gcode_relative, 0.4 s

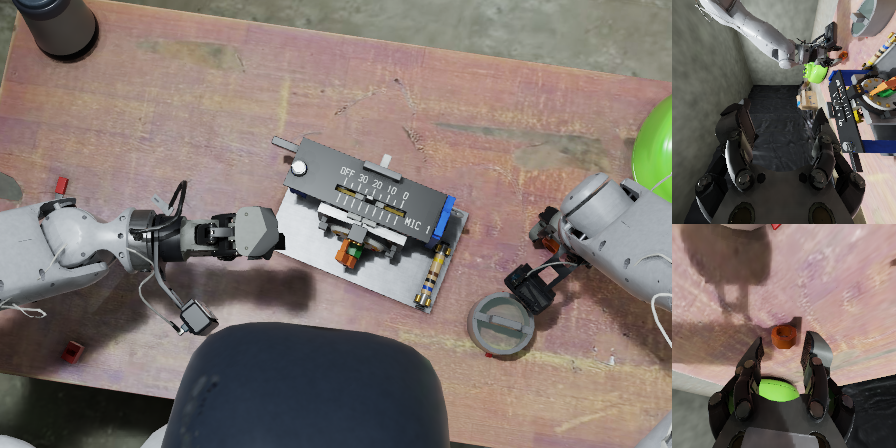R 397 -326 32, 0 -1 -100, 63 77 -1, 54. L 311 78 283, 16 -99 2, -1 -2 -100, 78. Camera 181 -15 1303, 15 2 -99, 15 -99 0

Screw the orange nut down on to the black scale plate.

T1 G91 G1 X0.7 Y-0.6 Z-9.3 A0.0 B0.0 C0.0 S53.7
T2 G91 G1 X0.0 Y0.0 Z0.0 A0.0 B0.0 C0.0 S77.0
